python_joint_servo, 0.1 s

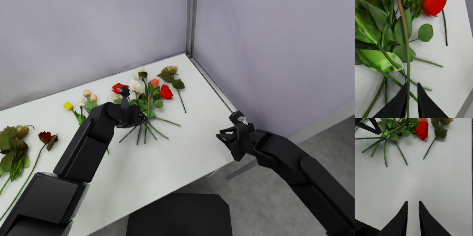R joints 5 32 25 -113 -27 14 43, 433 -116 131, 53 56 -64, 72 -69 0, 16. L joints 6 -18 -14 93 50 12 -65, 519 160 70, 36 -49 -79, -4 -86 51, 13. Torso joints 32. Base. Camera 220 26 607, 50 1 -87, 3 -100 1
right.servo_j([0.087, 0.562, 0.440, -1.972, -0.477, 0.239, 0.744])
right.gripper.move(0.016)
left.servo_j([0.108, -0.317, -0.251, 1.622, 0.872, 0.218, -1.135])
left.gripper.move(0.013)
torso.move(0.032)
base.move(0.000, 0.000, 0.000)

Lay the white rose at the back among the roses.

left.servo_j([0.076, -0.325, -0.251, 1.753, 0.804, 0.307, -1.174])
left.gripper.move(0.014)
